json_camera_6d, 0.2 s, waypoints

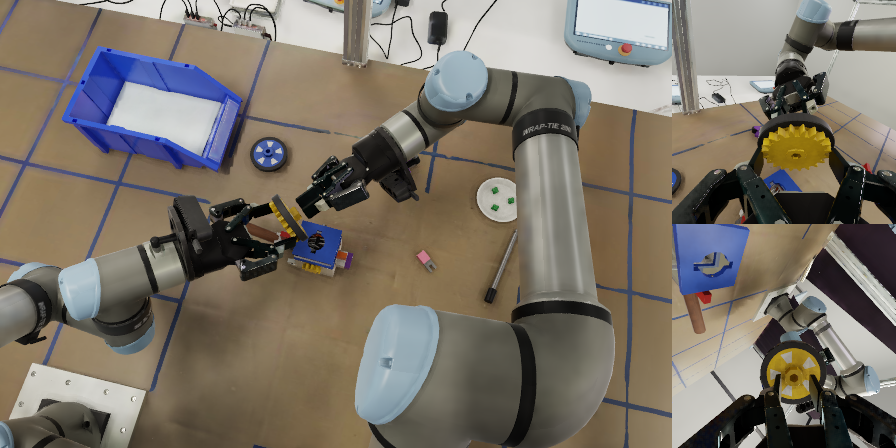R -47 -31 721, -81 58 -1, 34 46 -82, 36. L -87 0 723, 85 -30 43, 50 70 -51, 78. Camera 972, 0 -31 -95
{"right": {"position": [-0.047, -0.031, 0.721], "rotation": [0.468, 0.670, 0.576, 0.344, 0.462, -0.818], "gripper": 0.036}, "left": {"position": [-0.087, 0.000, 0.723], "rotation": [0.149, -0.651, -0.745, 0.503, 0.698, -0.510], "gripper": 0.078}}

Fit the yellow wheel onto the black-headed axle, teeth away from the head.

{"right": {"position": [-0.038, -0.038, 0.722], "rotation": [0.471, 0.667, 0.578, 0.345, 0.463, -0.816], "gripper": 0.036}, "left": {"position": [-0.087, -0.001, 0.723], "rotation": [0.150, -0.652, -0.744, 0.503, 0.698, -0.510], "gripper": 0.053}}
